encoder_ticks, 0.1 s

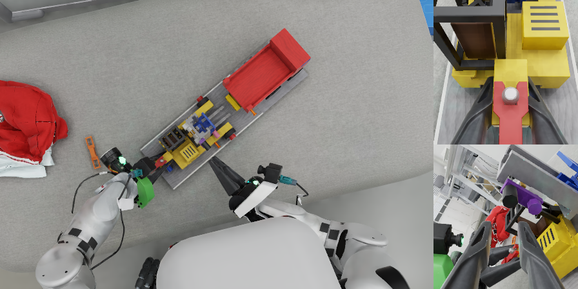R joints -15 -23 61 -3 81 -1 -37, 247 -11 118, 88 47 1, 25 -44 -87, 19. L joints -49 42 -84 22 -45 -18 -13, 282 95 49, 40 -77 -50, -89 -46 0, 18. Camera 204 9 1023, 9 -3 -100, -22 -97 1
1874,1786,2740,2015,2969,2033,1633,19,1489,2522,1091,2293,1531,1843,1902,18

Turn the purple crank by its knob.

1862,1798,2738,2038,2974,2041,1637,20,1489,2522,1091,2293,1531,1843,1902,0
